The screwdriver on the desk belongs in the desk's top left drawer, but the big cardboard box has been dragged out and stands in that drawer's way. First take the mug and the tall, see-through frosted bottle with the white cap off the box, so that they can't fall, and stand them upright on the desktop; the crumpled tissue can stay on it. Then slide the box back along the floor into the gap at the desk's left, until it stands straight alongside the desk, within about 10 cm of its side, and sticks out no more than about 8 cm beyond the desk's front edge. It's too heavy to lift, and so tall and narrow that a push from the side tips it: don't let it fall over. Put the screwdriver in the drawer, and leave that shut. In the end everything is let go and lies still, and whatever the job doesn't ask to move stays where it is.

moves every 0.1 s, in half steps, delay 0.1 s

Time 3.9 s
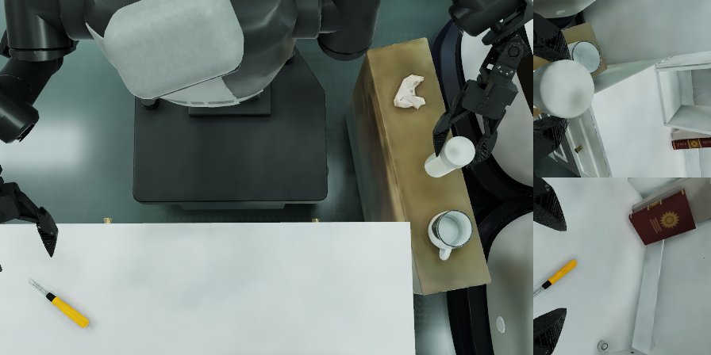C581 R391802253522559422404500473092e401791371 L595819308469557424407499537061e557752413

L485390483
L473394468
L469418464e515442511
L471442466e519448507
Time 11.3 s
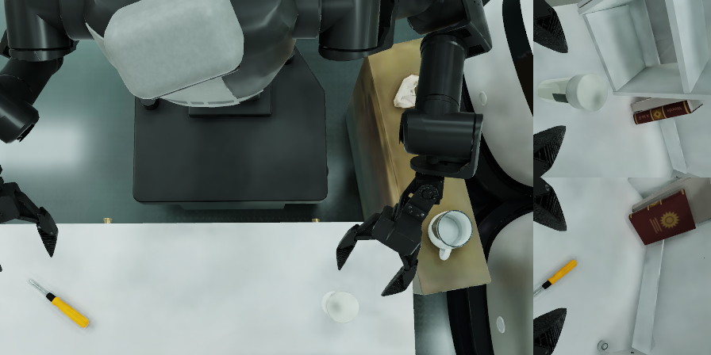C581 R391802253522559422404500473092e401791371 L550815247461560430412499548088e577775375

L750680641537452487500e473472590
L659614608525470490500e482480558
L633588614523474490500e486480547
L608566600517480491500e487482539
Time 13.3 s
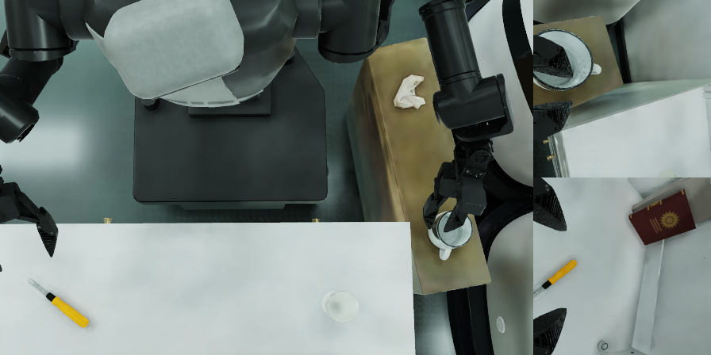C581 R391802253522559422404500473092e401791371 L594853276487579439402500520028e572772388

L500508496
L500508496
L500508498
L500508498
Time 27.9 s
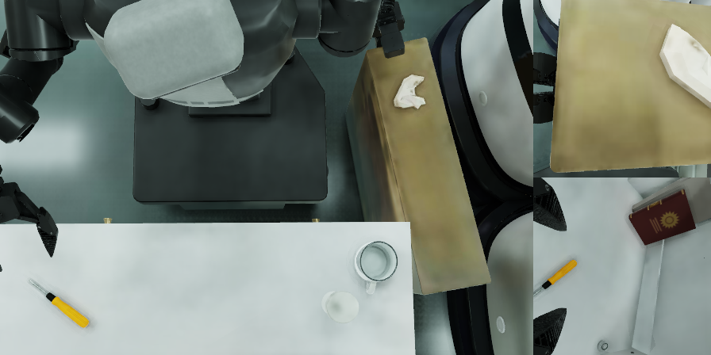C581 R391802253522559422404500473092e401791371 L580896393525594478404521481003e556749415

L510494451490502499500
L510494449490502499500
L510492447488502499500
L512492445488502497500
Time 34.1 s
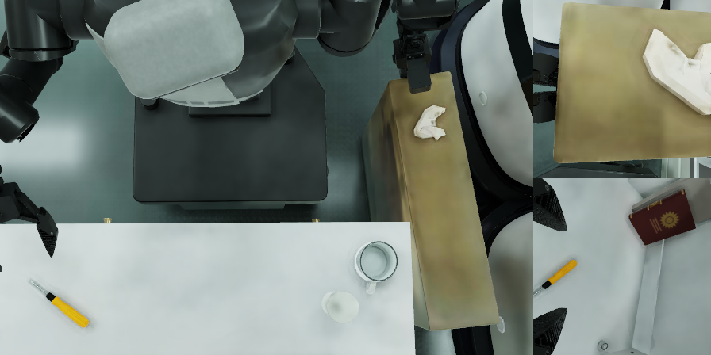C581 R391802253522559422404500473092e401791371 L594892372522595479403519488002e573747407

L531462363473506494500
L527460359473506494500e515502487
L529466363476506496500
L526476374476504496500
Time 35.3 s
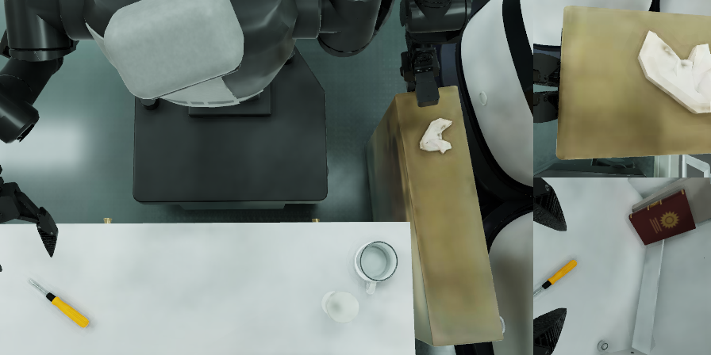C581 R391802253522559422404500473092e401791371 L597891364521595478402519489002e576747405

L540462352471506492500e520508478
L541468358473506492500
L530474369473506494500
L526472351472506496500e512518479
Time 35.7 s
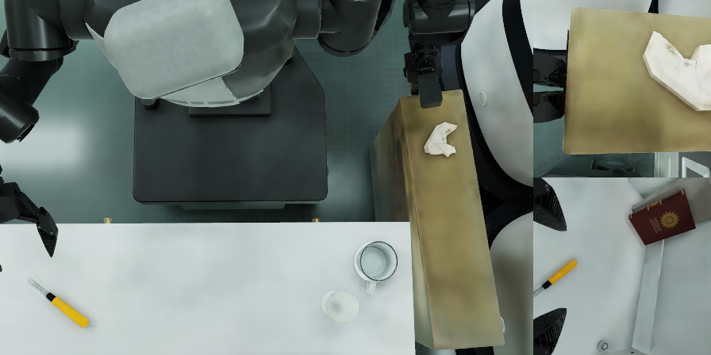C581 R391802253522559422404500473092e401791371 L599890362522595478402520490002e577747404

L528470349471506494500e513516481
L527472365476506496500
L537470314465508493500e518526473
L500500500500500500505
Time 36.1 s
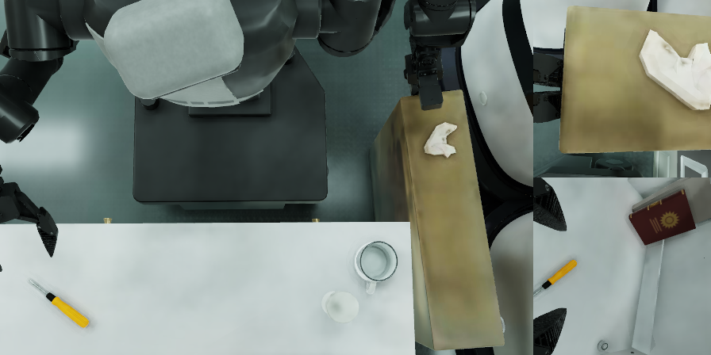C581 R391802253522559422404500473092e401791371 L597891368520596483402519490001e577747404

L500500500500500500505
L499500512
L493504539508498501500
L498500506
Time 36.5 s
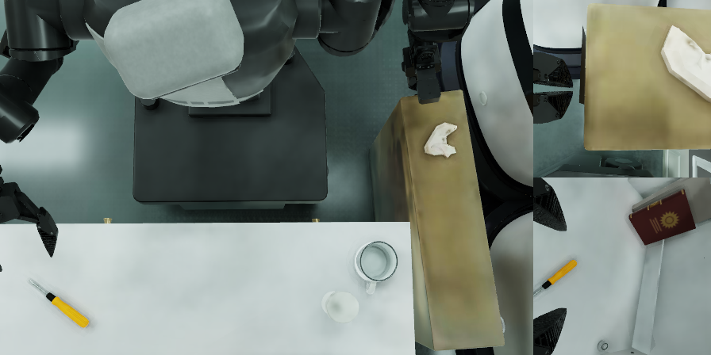C581 R391802253522559422404500473092e401791371 L597891368520596483402519490003e577746405

hold
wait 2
L506510494498500498500
L509518487494500498500
L507522485494502498500
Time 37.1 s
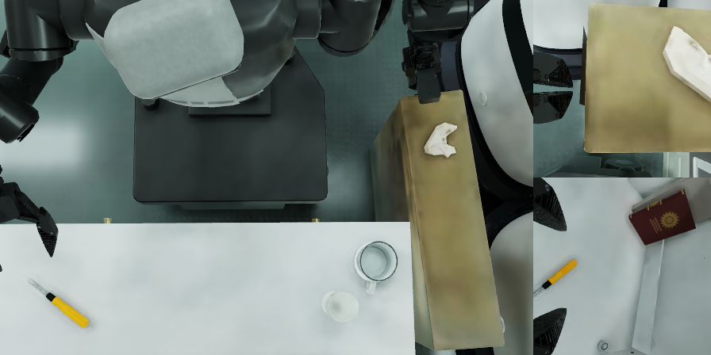C581 R391802253522559422404500473092e401791371 L598892367521596481402519490003e576748404

L507522489494502498500
L507524485494500498500
L507524487494500496500
L503516490
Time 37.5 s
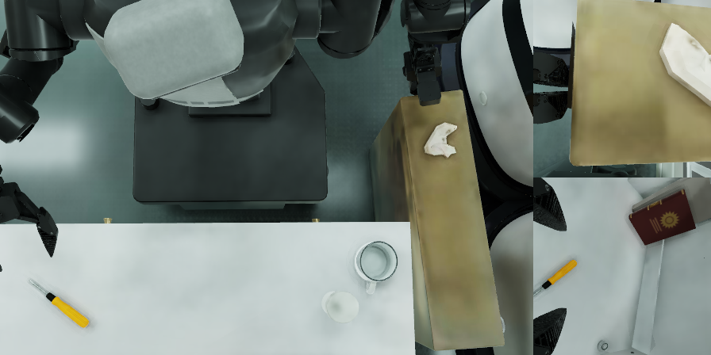C581 R391802253522559422404500473092e401791371 L600896364523594476403521490003e574752403

L499506490
L501498482496502500500
L502494476
L504494478
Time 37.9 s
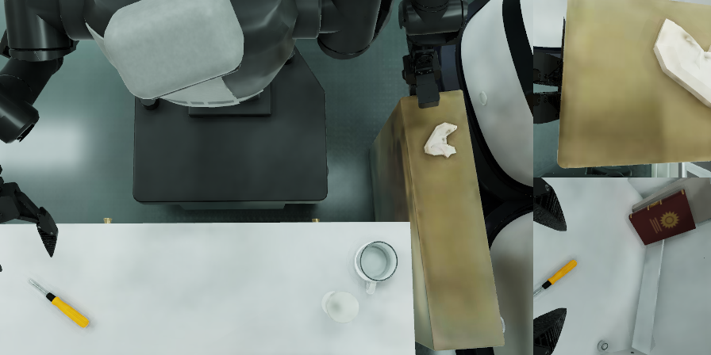C581 R391802253522559422404500473092e401791371 L600897362522594475403520490003e574754403

L504494478496500500500
L504494474
L504494470494502498500
L505492467494502498500
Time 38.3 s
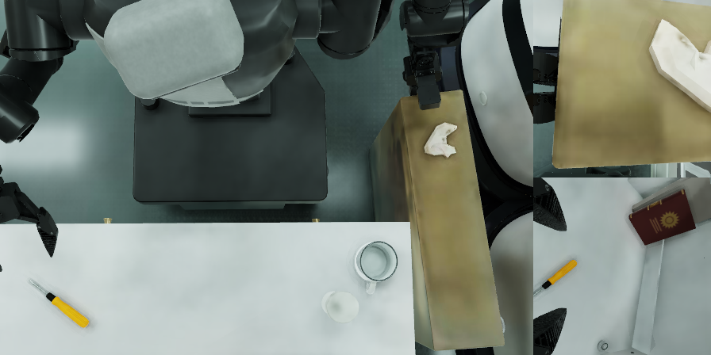C581 R391802253522559422404500473092e401791371 L600897362522594475403520489003e574753403

L505492463492502499500
L505490461492502499500
L505490457492502499500
L505490456492502499500
L506490453490502499500
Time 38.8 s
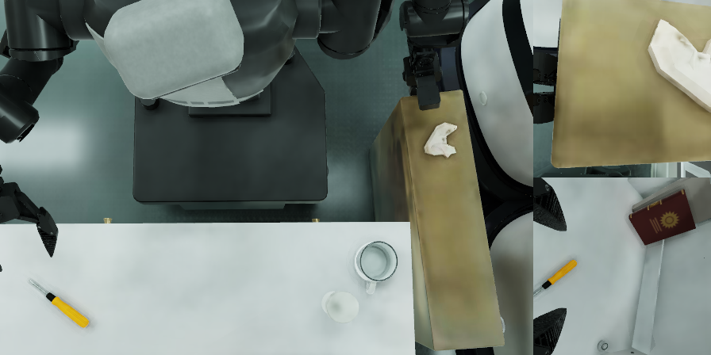C581 R391802253522559422404500473092e401791371 L600896362522594476403520490003e574753403

L506490451490502499500
L506488449490502499500
L506488447488502499500
L508488443488502499500
L507486441488502499500
L507486439488504499500
L507486437486504497500
L507484435486504497500
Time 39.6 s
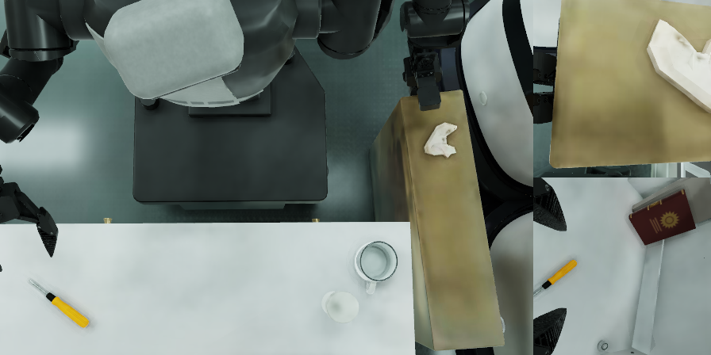C581 R391802253522559422404500473092e401791371 L600896361522594476403520490003e574753403

L507484435486502497500
L507486435486502499500
L507486435486502499500
L507486435486504499500
L507486435486504499500
L507486435486504499500
L507486435486502497500
L507486437488502497500
L507486437488504499500
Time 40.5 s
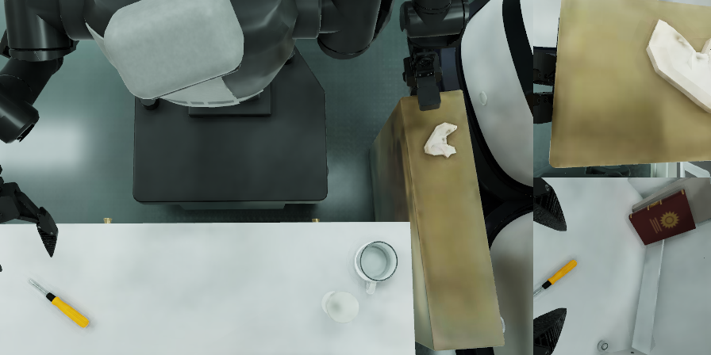C581 R391802253522559422404500473092e401791371 L600896361523594476403521489003e574753403

L508482429486504499500
L510478421484504499500
L511474415482504497500
L511478413482504497500
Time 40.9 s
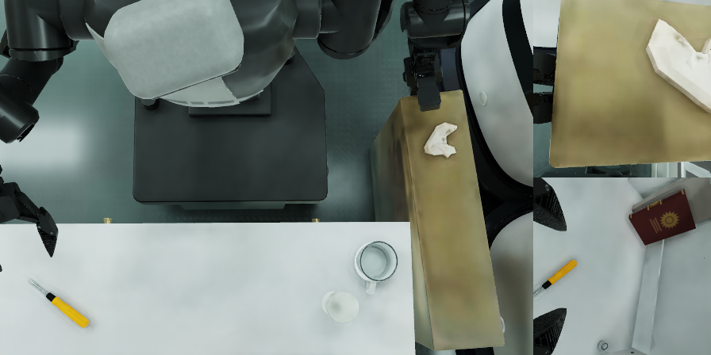C581 R391802253522559422404500473092e401791371 L600896361522595476403520490003e575753403

L515480407482504497500
L520482398480504498500
L522478392480504498500
L520472394480504496500
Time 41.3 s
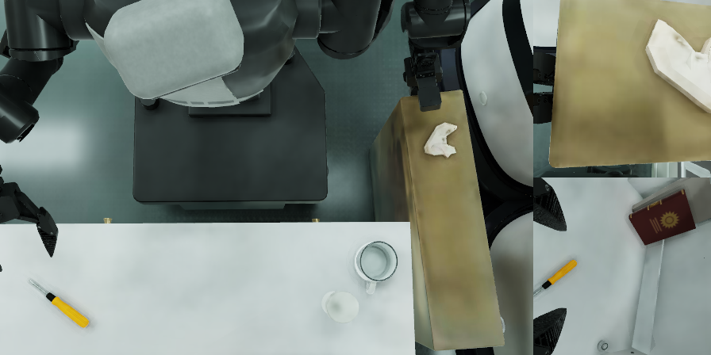C581 R391802253522559422404500473092e401791371 L600896361521595477402519490003e575753402

L521464390480506496500
L525462384480506496500
L529468379478506496500
L525472386478506496500
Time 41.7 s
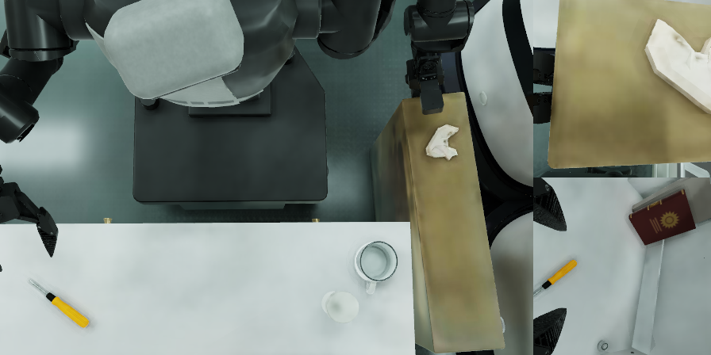C581 R391802253522559422404500473092e401791371 L602895359521595477402520491003e576752401

L521470386478506496500
L525468386478506496500
L527470382480506496500
L523474384480504496500
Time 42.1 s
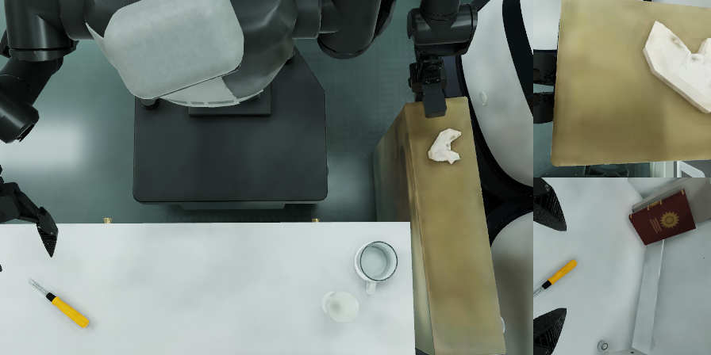C581 R391802253522559422404500473092e401791371 L603895357521595477402520492003e577753400

L523476380478504496500
L524476376478506498500
L529474355474508496500e514518473
L528472369476506496500
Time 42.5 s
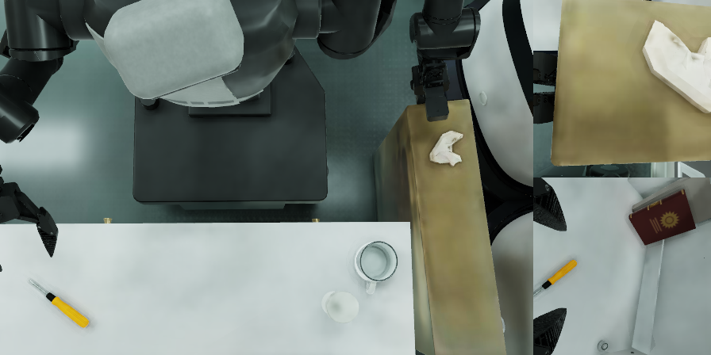C581 R391802253522559422404500473092e401791371 L604895356520595478402519492003e579753399

L526464368476506496500
L524460368476506496500
L524464372476506496500
L523462364474506496500e513508481
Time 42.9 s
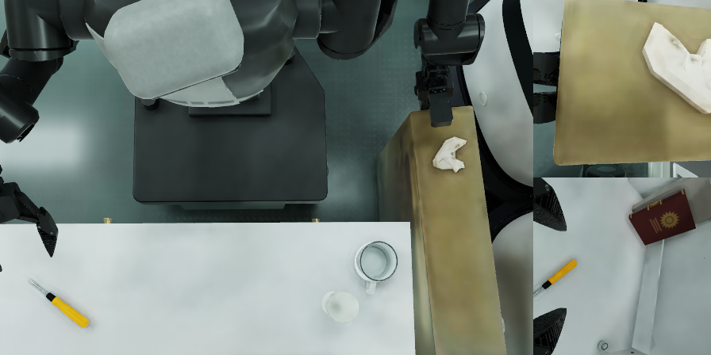C581 R391802253522559422404500473092e401791371 L606895352520595477402519493003e580753398

L524464372478506496500
L526462370475506494500
L526462368475506494500
L520464374476506496500
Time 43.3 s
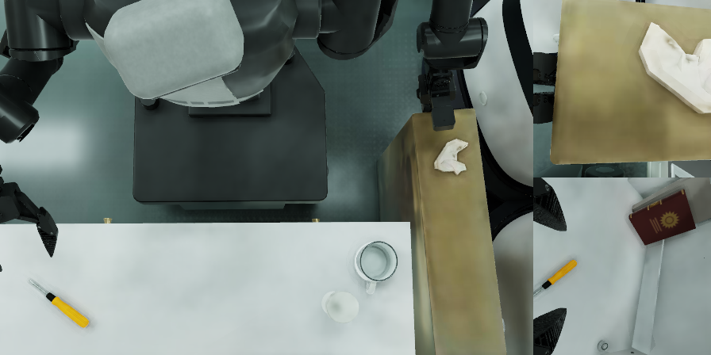C581 R391802253522559422404500473092e401791371 L607894349521595477402520493003e581753397

L518468376478506498500
L520474378478506498500
L520472378478506496500
L527474357476508496500e514520471
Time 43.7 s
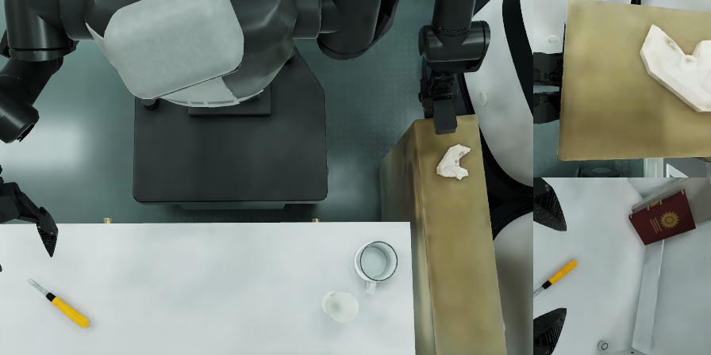C581 R391802253522559422404500473092e401791371 L608893347520595477402519494003e581753396

L527470353474508496500e514518473
L522470374478506496500
L530468325467508495500e513524467
L528472367475506494500
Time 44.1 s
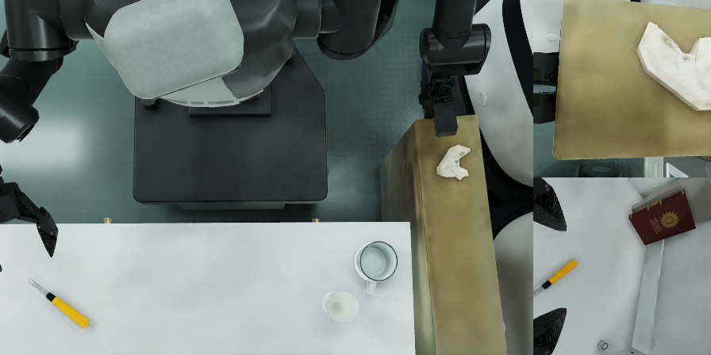C581 R391802253522559422404500473092e401791371 L607894350519596479402519494003e582754395

L533466333467508493500e514520469
L530462349471508494500e514512475
L541462302463510493500e517524463
L531470363475506494500
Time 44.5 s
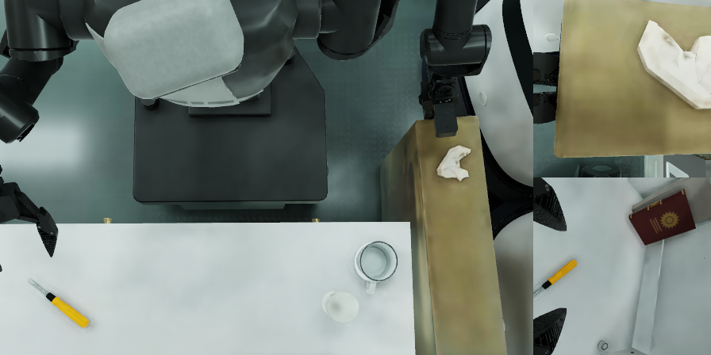C581 R391802253522559422404500473092e401791371 L607894349519596479402518495003e582754395

L537464331467508493500e514520469
L531466365475506494500
L542462316465508491500e517522465
L531466365473506492500e514512473
